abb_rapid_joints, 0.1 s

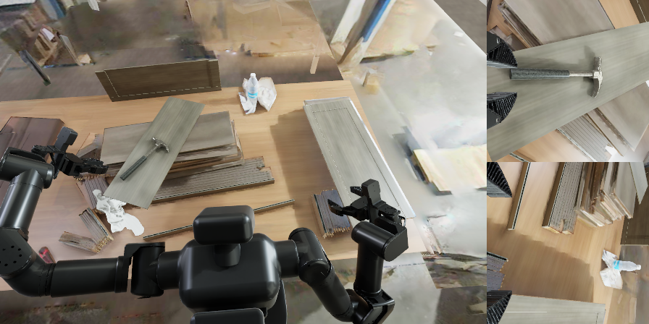R joints 27 -26 -74 -152 -8 74 86, 267 -437 334, 73 32 -60, 41 -91 0, 105. L joints -15 114 -8 -92 69 40 -60, 440 491 412, 40 -40 -82, -65 -75 5, 30. Camera -175 -42 1289, 55 -3 -83, -8 -100 -2
T_ROB_R: MoveAbsJ [27.4,-26.2,-73.7,-151.7,-8.0,73.9,86.4], vmax, fine, tool0;
T_ROB_R: g_MoveTo 105.2;
T_ROB_L: MoveAbsJ [-14.5,113.6,-8.1,-92.3,68.9,39.8,-60.4], vmax, fine, tool0;
T_ROB_L: g_MoveTo 30.3;

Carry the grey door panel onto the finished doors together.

T_ROB_L: MoveAbsJ [-22.4,116.2,-19.9,-96.3,73.2,36.8,-58.2], vmax, fine, tool0;
T_ROB_L: g_MoveTo 29.6;
